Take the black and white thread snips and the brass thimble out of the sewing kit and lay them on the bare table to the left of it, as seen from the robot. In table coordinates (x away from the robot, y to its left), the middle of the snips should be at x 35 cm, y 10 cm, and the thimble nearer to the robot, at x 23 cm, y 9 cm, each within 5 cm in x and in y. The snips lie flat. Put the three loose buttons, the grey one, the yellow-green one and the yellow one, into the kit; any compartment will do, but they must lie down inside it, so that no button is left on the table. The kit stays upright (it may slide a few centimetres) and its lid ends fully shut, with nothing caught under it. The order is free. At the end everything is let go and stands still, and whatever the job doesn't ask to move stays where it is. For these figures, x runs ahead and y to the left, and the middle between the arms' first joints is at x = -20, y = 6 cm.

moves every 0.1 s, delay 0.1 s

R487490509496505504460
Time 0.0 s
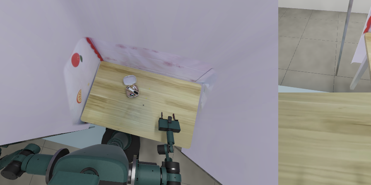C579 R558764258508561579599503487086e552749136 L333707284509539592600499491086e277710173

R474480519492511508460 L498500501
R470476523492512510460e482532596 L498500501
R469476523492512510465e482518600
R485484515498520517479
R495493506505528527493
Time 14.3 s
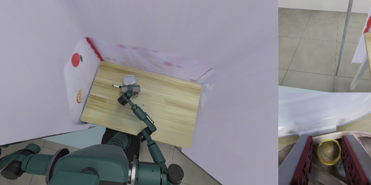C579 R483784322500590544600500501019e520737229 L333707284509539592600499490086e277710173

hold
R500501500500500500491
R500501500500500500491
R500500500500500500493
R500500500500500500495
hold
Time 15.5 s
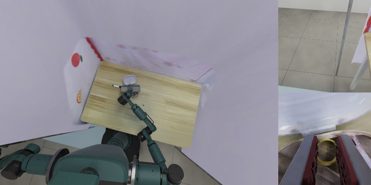C579 R483781321501590544600499500012e519736229 L333707284509539592600499490086e277710173

R477482482500505500500
R477482482500505500500
R487490490
R496497498
hold
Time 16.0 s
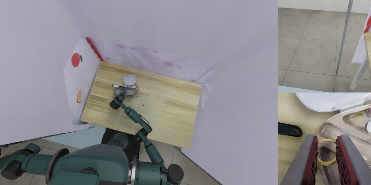C579 R473774314503590543600500494012e511734227 L333707284509539592600499490086e277710173

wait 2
R494505496500502500500e496501497
R477517484499505500500e485500490
R459528470498509500500e473498482
R450530460499511500500e466495477
R451526458501510500500e466494475
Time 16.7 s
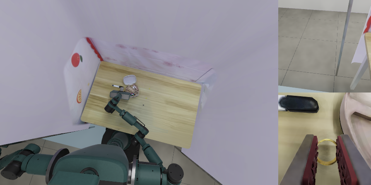C579 R462782305508591541598500482012e505734222 L333707284509539592600499490086e277710173

R460519464502509500500e472493478
R474510477501505500500e481493487
R489503491e492497495
R498500499
hold
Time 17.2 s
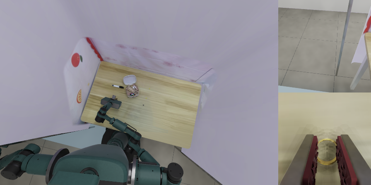C579 R447789292512590541596500471012e494731214 L333707284509539592600499490086e277710173

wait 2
R499501500
R499503500
R500503500
R500503500
R500503500
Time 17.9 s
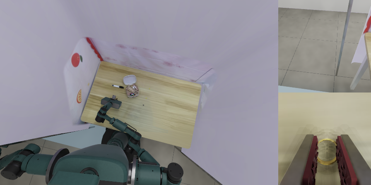C579 R447790293512590541596500471012e494731214 L333707284509539592600499490086e277710173

R500502500
R500502500
R500503500
R500502500
R500502500
